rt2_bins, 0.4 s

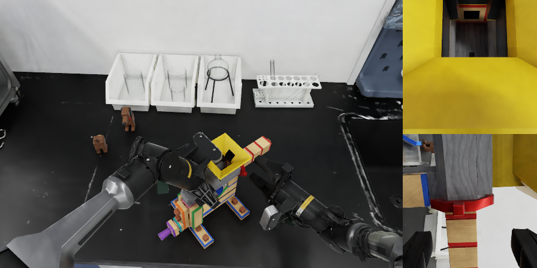R 399 -93 167, 69 72 0, -1 1 100, 61. L 357 35 158, 31 -39 -87, -77 -64 0, 52. Camera -1 24 766, 65 3 -76, 5 -100 0

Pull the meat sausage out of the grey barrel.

0 132 132 125 128 129 128 95 128 128 126 128 128 128 227
